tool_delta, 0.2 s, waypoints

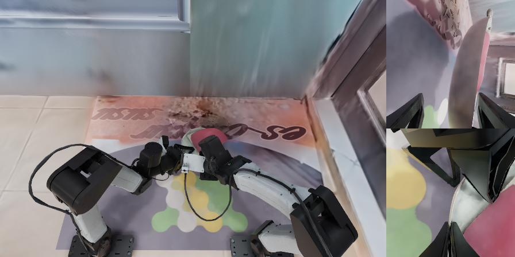R 40 773 380, -32 81 50, 9 -50 86, 4. L -8 789 423, 76 36 54, 32 -93 17, 57. Camera 861, 1 82 57, 100 -1 0

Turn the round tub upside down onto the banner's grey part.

R500500500500500500496 L505504502500502501499
